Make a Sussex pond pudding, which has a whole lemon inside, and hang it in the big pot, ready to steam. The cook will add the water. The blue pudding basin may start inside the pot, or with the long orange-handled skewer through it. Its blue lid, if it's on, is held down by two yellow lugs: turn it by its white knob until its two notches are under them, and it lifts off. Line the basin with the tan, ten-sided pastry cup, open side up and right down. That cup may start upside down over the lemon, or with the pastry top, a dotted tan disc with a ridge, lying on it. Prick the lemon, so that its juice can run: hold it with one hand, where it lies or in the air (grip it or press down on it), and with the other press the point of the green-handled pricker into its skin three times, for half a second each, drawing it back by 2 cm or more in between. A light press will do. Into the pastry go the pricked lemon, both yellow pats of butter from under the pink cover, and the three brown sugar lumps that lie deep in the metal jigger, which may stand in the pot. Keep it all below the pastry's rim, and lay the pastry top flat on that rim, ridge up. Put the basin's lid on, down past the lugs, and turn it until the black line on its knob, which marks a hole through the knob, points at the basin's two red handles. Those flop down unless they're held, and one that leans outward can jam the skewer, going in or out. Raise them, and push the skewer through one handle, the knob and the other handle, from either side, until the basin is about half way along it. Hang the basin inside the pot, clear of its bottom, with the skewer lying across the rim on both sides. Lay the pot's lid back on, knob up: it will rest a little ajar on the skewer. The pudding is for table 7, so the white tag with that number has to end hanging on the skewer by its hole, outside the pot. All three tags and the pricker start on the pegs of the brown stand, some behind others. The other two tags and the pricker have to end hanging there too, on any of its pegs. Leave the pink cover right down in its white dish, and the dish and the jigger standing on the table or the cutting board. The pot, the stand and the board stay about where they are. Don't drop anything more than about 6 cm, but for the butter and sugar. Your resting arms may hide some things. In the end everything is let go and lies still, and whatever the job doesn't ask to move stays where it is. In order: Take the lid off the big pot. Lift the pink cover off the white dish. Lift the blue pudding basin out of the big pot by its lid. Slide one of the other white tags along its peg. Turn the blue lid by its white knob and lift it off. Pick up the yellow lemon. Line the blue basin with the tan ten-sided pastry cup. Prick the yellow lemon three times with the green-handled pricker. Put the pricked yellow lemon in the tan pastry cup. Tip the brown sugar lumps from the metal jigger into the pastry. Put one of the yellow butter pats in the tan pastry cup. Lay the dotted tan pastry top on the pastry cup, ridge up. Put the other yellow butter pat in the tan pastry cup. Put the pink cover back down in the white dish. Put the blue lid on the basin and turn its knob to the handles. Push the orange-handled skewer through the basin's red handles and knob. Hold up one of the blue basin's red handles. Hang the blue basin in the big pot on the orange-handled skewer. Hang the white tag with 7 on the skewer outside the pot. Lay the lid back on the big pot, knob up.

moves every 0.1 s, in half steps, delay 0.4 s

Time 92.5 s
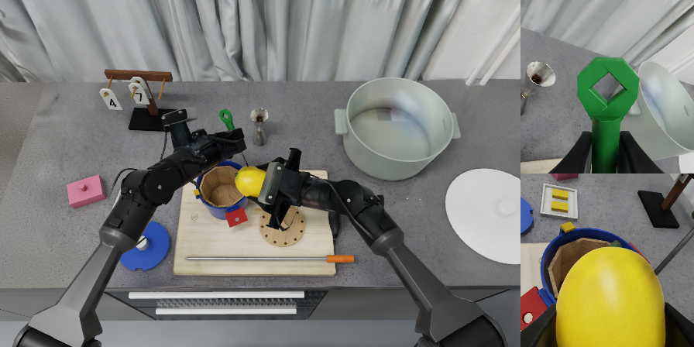C561 R497672340426553541529471591059 L490652358558539572575440472014

R503496505 L473460534
R503498505498502501490 L468444546
R504506498 L463438555
R499514489495496498504 L469450545504496500500
